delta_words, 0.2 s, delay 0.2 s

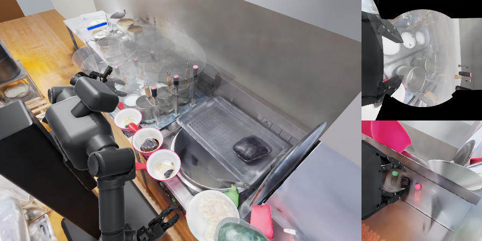R -23 1167 347, 77 0 63, 31 87 -38, 60. L -367 934 1092, 79 57 23, 27 1 -96, 108. Camera 1078, 0 76 66, 100 0 0

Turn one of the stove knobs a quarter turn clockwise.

R right 7 up 1 away 4 tipaway 0
